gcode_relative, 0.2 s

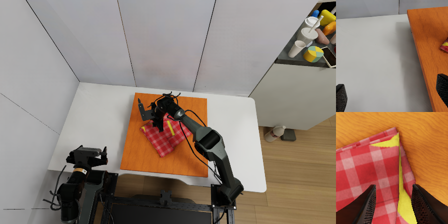R 316 89 156, -1 30 -96, 91 39 11, 38. L 106 326 266, 84 7 -54, 6 -100 -5, 100. Camera -104 -17 1090, 47 3 -88, 10 -99 2

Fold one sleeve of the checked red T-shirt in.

T1 G91 G1 X0.7 Y1.0 Z-1.8 A0.0 B0.0 C0.0 S37.6
